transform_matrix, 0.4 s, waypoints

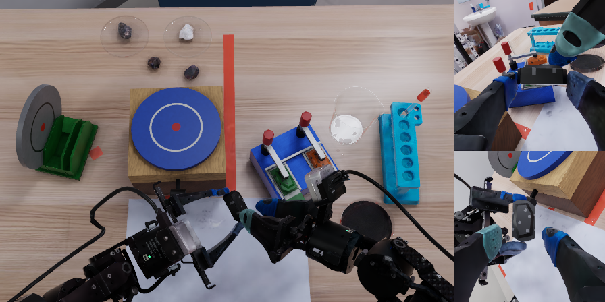R 234 -28 145, 47 82 -32, 51 -55 -66, 39. L 242 -3 135, 48 -88 0, -85 -47 -26, 44. Camera 29 10 901, 36 0 -93, -1 -100 0
right matrix: 0.725 0.507 0.467 0.234 -0.146 -0.550 0.823 -0.028 0.674 -0.664 -0.324 0.145; gripper: 0.039
left matrix: -0.232 -0.845 0.481 0.242 -0.125 -0.465 -0.876 -0.003 0.965 -0.264 0.003 0.135; gripper: 0.044

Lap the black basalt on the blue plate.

right matrix: 0.723 0.511 0.465 0.244 -0.150 -0.541 0.827 -0.014 0.674 -0.668 -0.314 0.141; gripper: 0.030
left matrix: -0.234 -0.846 0.479 0.241 -0.119 -0.464 -0.878 -0.003 0.965 -0.262 0.008 0.135; gripper: 0.000
